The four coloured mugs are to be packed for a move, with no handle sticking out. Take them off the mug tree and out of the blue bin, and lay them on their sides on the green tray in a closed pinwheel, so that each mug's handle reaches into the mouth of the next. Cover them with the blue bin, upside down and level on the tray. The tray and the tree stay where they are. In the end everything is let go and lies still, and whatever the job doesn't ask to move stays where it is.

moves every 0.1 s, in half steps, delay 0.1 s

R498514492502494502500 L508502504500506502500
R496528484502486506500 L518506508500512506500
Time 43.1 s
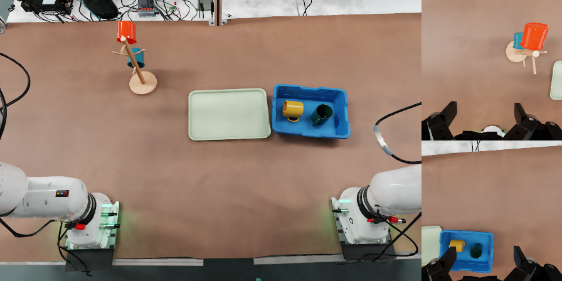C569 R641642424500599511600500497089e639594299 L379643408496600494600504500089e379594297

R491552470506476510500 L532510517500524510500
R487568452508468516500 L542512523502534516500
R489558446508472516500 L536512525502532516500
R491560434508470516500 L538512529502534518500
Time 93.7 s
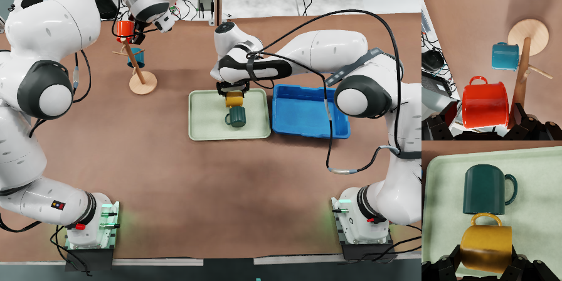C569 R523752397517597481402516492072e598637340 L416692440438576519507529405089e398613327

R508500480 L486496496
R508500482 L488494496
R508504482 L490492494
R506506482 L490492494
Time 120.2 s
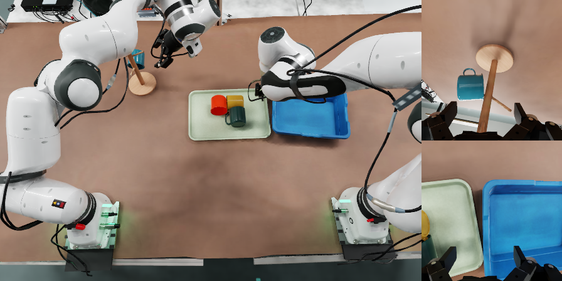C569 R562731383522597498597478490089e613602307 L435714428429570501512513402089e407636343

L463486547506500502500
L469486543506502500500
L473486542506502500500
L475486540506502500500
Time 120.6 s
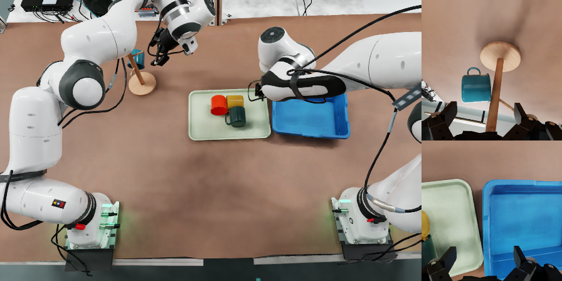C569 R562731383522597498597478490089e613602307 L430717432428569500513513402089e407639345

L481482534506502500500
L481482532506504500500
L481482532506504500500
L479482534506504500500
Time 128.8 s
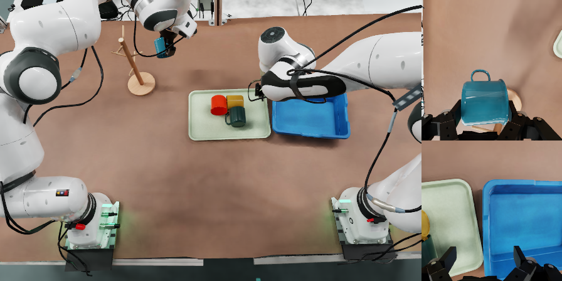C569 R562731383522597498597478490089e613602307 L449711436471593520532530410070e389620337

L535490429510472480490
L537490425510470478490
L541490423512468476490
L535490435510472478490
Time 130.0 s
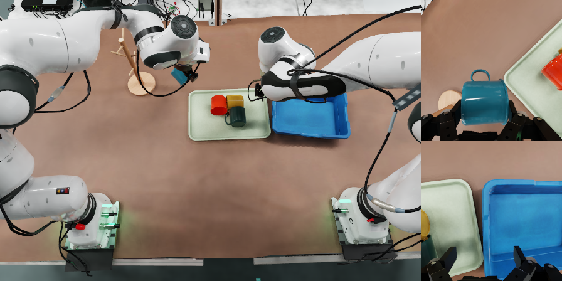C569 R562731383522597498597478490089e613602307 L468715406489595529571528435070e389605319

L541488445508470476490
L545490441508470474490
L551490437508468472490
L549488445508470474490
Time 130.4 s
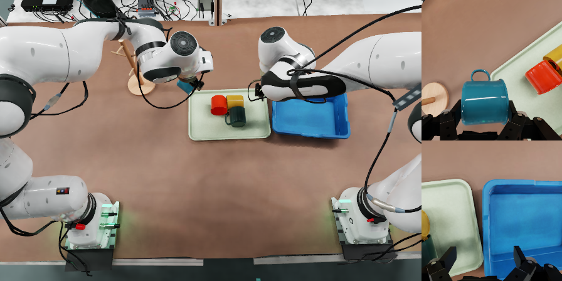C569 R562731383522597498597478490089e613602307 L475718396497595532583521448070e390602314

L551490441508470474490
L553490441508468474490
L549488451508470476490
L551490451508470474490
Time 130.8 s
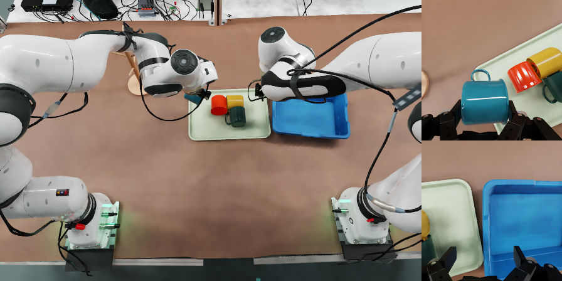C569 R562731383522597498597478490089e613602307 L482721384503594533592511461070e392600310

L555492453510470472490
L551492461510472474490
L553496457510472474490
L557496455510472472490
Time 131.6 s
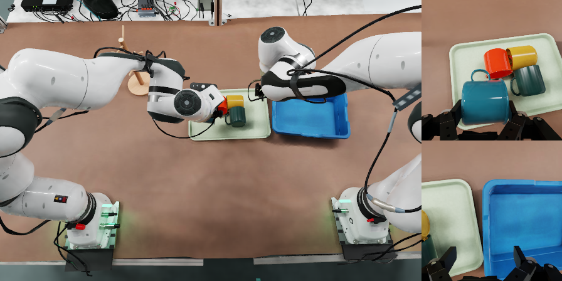C569 R562731383522597498597478490089e613602307 L494728365515590541599490487070e397600306

L548524477502482480490
L542532493500488486490
L536536507498492488490
L534536513498494490490
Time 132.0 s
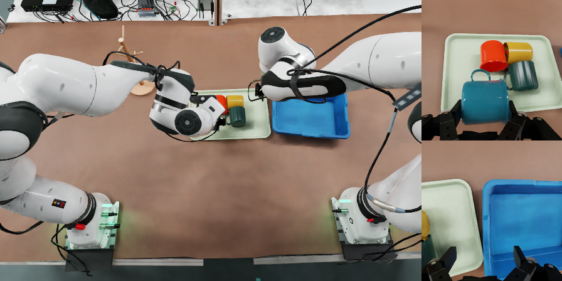C569 R562731383522597498597478490089e613602307 L497732360517588544598484493070e400601307

L534532517498496492490
L538522517498496492490
L540514519500496492490
L542510521500498492490
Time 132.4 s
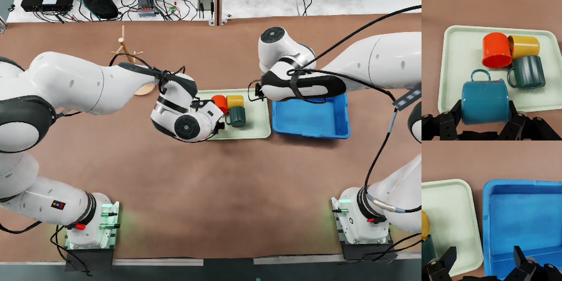C569 R562731383522597498597478490089e613602307 L496738359518588543598483495070e401603310

L540510521500498494490
L538512521500498494490
L538508523500498494490
L538504523500498494490
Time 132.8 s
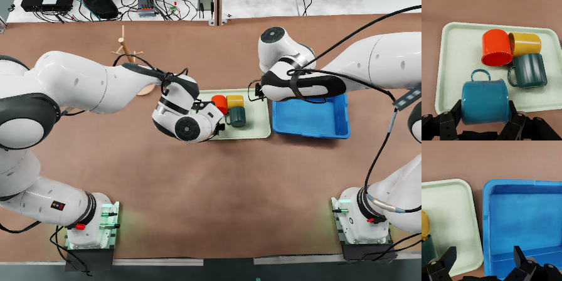C569 R562731383522597498597478490089e613602307 L497740359518588543598482495070e402604312

L538500523500498494490
L538496523502498494490
L536494523502498494490
L532494519
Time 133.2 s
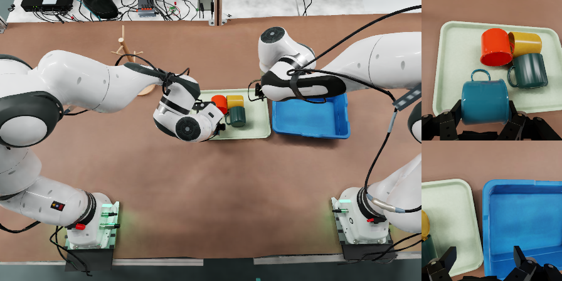C569 R562731383522597498597478490089e613602307 L498740360519588544598481495070e403605313

L524498512
L512500506
L502502504
L496500500
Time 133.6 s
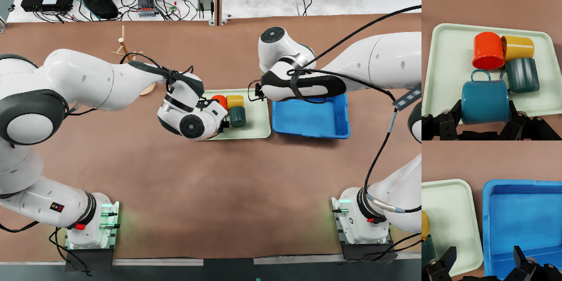C569 R562731383522597498597478490089e613602307 L502740362521588544598480495070e404606315

L494498500
L496496500
L496496500
L496496500
L496496500
L496496500
L496496500
L496496500
L496496500
L496496500
L496496500
L496496500
L496496500
L496496498
L496496498
L496496498
L496496500
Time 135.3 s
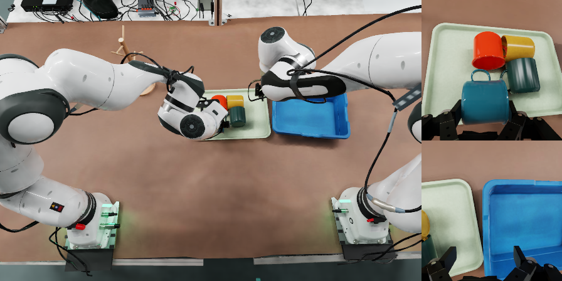C569 R562731383522597498597478490089e613602307 L502740362520588544598480495070e404607315

L496498500
hold
hold
hold
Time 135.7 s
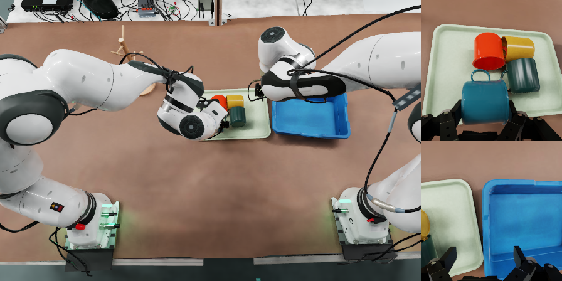C569 R562731383522597498597478490089e613602307 L501740362520587544598480495070e404606314

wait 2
R504514500500500500491 L500508504
R506530500500500500491 L498516508498498500490
R510552500500500500477 L498524512
R512570502500498500485 L500532516496500500490
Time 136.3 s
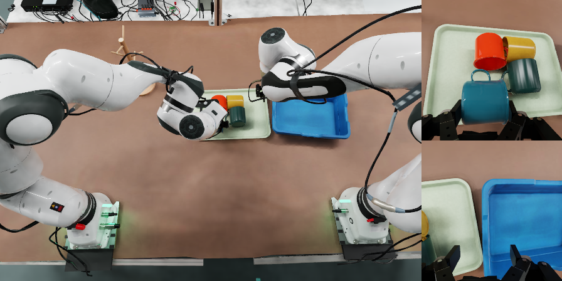C569 R563733382522598498597478489079e613602308 L501740362520587545598480496070e404606315

R514580504500498498468 L502540516494500500490
R512584506498498498482 L504546516492500498490
R510576510500500498478 L510550514492502498490
R506564512500500498494 L514550512490502496490
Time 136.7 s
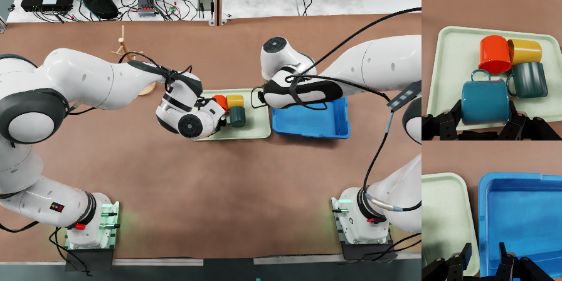C569 R565742381522598498597478490047e611603309 L498743365518587545598481497070e404607316

R504552512500500498494 L520542508490502496490
R504544512 L524534506492502496490
R502534512 L524526504492504496490
R500526512 L524522502494504496490
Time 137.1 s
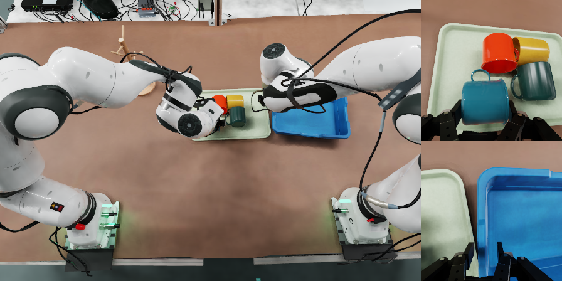C569 R566746381522597498597478490040e609605311 L497745365518588544598481498070e404608318

R500522512 L526522506494504496490
R500520512 L530522509494504496490
R500518512500500500460 L530524511494502496490
R500518512500500500460 L528522512494504498490
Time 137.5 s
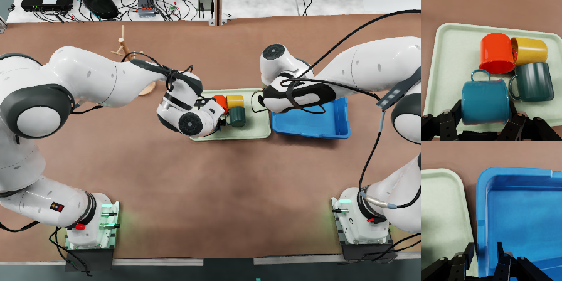C569 R566747381522597498597478490039e609605312 L499745366519588544598480497070e405609319

R500518510500500498461 L526522512496504498490
R498514508500500498478 L526520512
R498512506500498498485 L526520512
R498512506500498498485 L526520512
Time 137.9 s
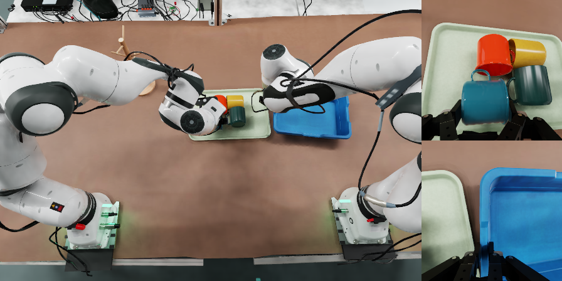C569 R566747382522598498597478490015e609605312 L501746368520588543598479498070e405611321

R498512506500498498485 L526520512496504500490
R498512506 L524520512496506502490
R498512506 L524520512496506502490
R498512506 L524520512496504502490
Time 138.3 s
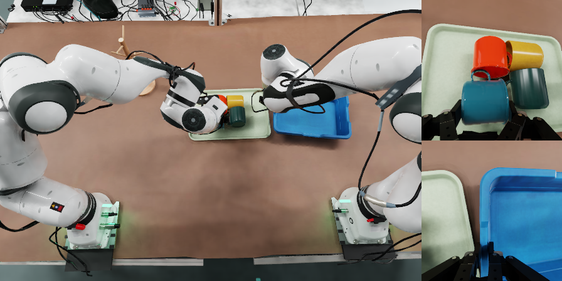C569 R566747382522598498597478490015e609605312 L503746369520588543598478498070e406612322

R498512506 L524520510
R498512506 L524520510
R498512506 L524520508
R498512506 L524520508
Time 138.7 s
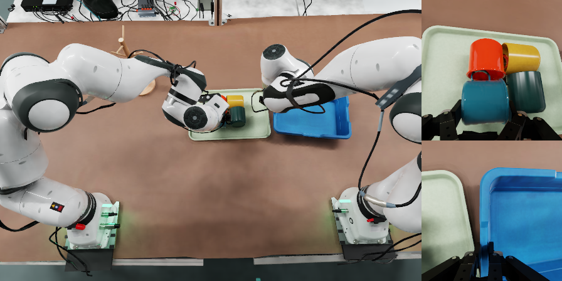C569 R566747382522598498597478490015e609605312 L505746371521588543597478497070e406613323

R498512506 L524520508496502504490
R498512506 L524520508496502504490
R498512506 L524522506496502504490
R498512506 L524524504496502504490
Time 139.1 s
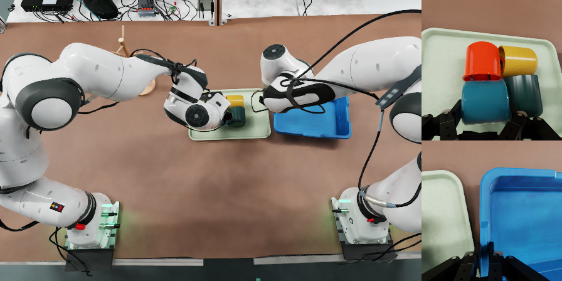C569 R566747382522598498597478490015e609605312 L506746373522587543597477497070e407614324

R498512506 L520524500496502506490
R498512506 L516522500496502506490
R498512506 L514522498496502506490
R498512506 L512520498496502504490
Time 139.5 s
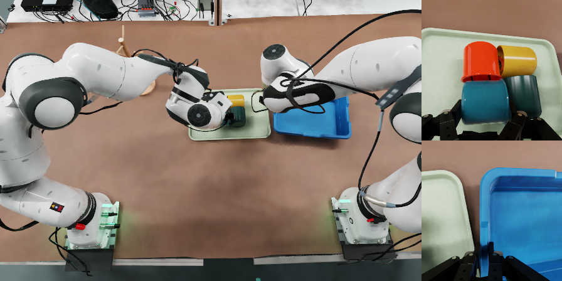C569 R566747382522598498597478490015e609605312 L507746373522588543597478497070e408615325

R498512506 L512520498
R498512506 L510518498
R498512506 L508514500
R498512506 L504508500
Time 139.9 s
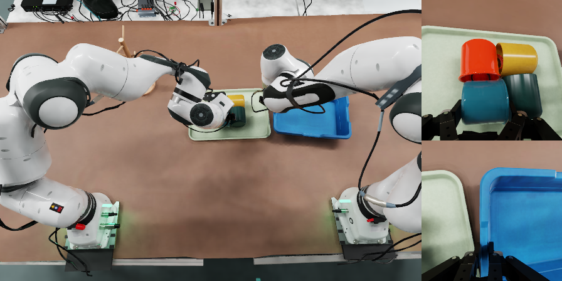C569 R566747382522598498597478490015e609605312 L508748373521588542598479496070e408616326

R498512506
R498512506 L496502498
R498512506 L496502498
R498512506 L496502498
R498512506 L496502498
R498512506 L496502498
R498512506 L496502498
R498512506 L496502498
R498512506 L496502498
R498512506 L496502498
R498512506 L496502498
R498512506 L496502498
R498512506 L496502498
R498512506 L496502498
R498512506 L496502498
R498512506 L496502498
R498512506 L496502498
R498490506 L494502498500500500514
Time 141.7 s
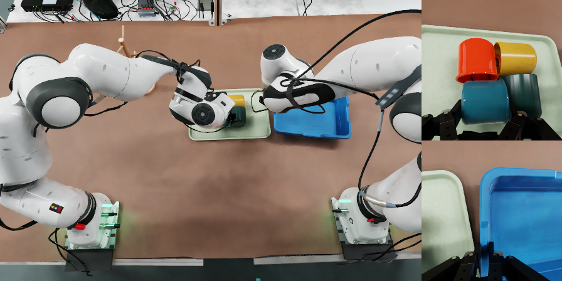C569 R566747382522598498597478490015e609605312 L509749373521589542598479496070e409617326

R496468506 L492502498500500500507
R496438508 L490502498500500500507
R494410506500500500490 L490502498
R498402502 L500494500
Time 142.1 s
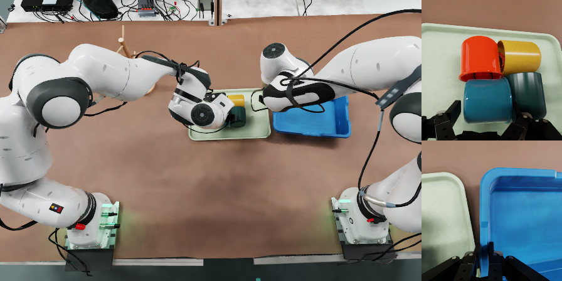C569 R565745384522598498597478490015e610605311 L507750372519589541598480496076e409617326

R496384496500498508490 L506480500
R496376490500498516490 L508470496
R494376486500498520490 L508464494
R490368480499498532490 L504444486
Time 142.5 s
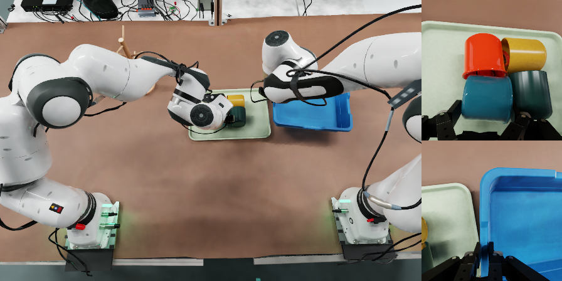C569 R563732387516599500598484491015e615601307 L506751372519589541598481497076e409616326

R484364474499498542490 L498426478
R481360470501498550490 L478392472504498496512
R476358472503496554490 L459364467504496498512
R478372472505496550490 L430370485506492498513
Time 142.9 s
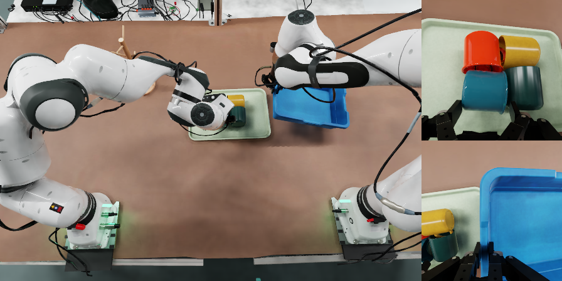C569 R559716387495600500599505492015e624596300 L507744368519591538598480499087e406612321

R480386474503498546490 L408386504508488498500
R480398476503498542490 L394410518508486498500
R486428478501498530490 L418438515506490498500
R484430480504498528490 L424446517506490498500
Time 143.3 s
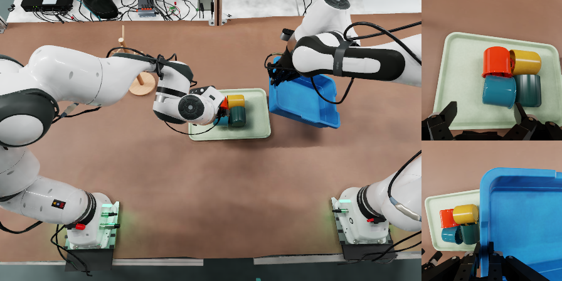C569 R556703386476597501597524493015e632594293 L496733369516590540598480505089e400603312

R478426480501498532490 L426448517506488498500
R472414482501498536490 L420444521504486498500
R480424482501498530490 L438448517506490498500
R480418480503498530490 L432444521508488498500
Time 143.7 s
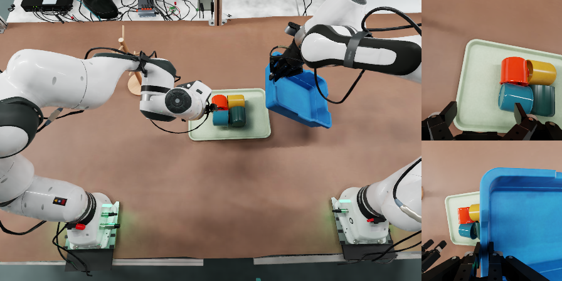C569 R552695387462592502592538494015e636593289 L484730372512591539597481513089e395599304

R474414476501498534490 L428444521510486498500
R466406475501498538490 L418442523508486498500
R474422476501498530490 L436448519510490498500
R474422476501498530490 L428448523510490498500
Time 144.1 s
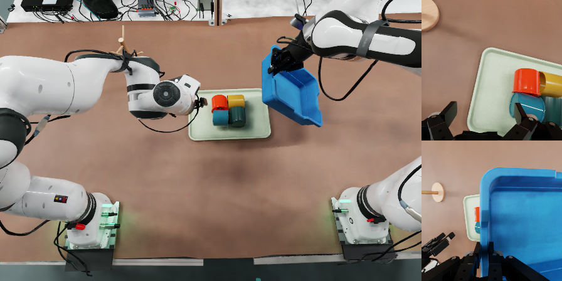C569 R549686387449586503586551495015e639593287 L474726374509591539596481521089e393596297

R470420474501496534490 L424450525510486498500
R464412473501496540490 L414448529510484500500
R474426476501496532490 L432452525510488500500
R474426476501498532490 L430452525512488498500
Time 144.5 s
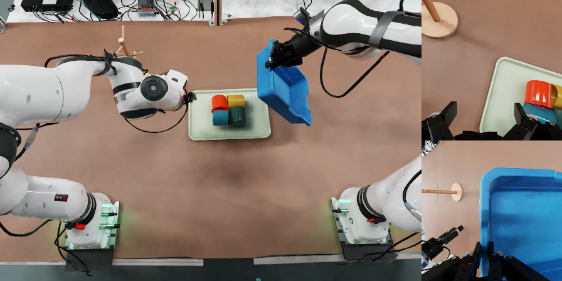C569 R545679387438578503578562496015e641592286 L463723378505592540594482528089e391594289

R470424474499498534490 L426452525512488498500
R462418473499496540490 L414454529510486498500
R472430474499496532490 L432458525510490500500
R472430474499496532490 L430456525512488500500
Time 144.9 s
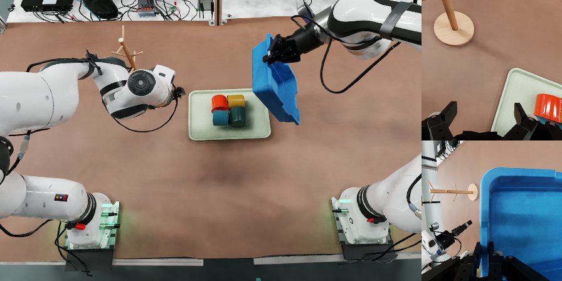C569 R541673388429570503570571497015e643592285 L453721380503591540592482534089e389593284

R468428471499496534490 L428458525512486498500
R462420471499494540490 L416458529510484498500
R470430472499494532490 L432460525510490500500
R470430472499494534490 L428460527510488500500
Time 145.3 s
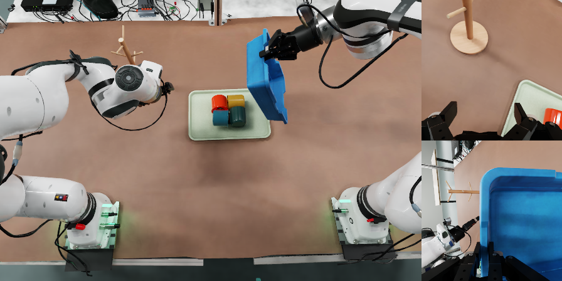C569 R537667388419559503559581498015e644592285 L441719384499591541589482542089e388593280

R468424471499494538490 L426462527512488500500
R460418471499494544490 L413462531512484500500
R470430474499494534490 L432464525510488500500
R466432473499494536490 L430464525510488500500
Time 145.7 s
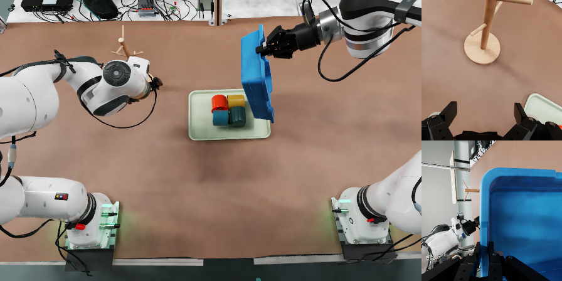C569 R533662388411546503546589499015e644593286 L430718387495591541585482549089e386592277

R460430475497494542490 L426464525512488500500
R458432477497494542490 L430466525512488500500
R448440481499494546490 L436466523512490500500
R438448487499494552490 L448466521510492502500
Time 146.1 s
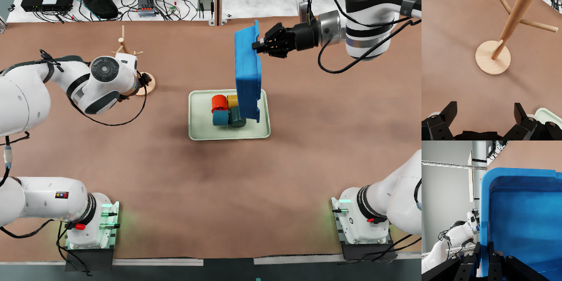C569 R528655386405531502531595500015e644593288 L420717390493591542581481555089e386592276

R422462489499492556490 L466468515510496502500
R412478495499492558490 L482468512510500502500
R406494498499494558490 L490470508510502502500
R402504502499494558490 L494470506510502502500
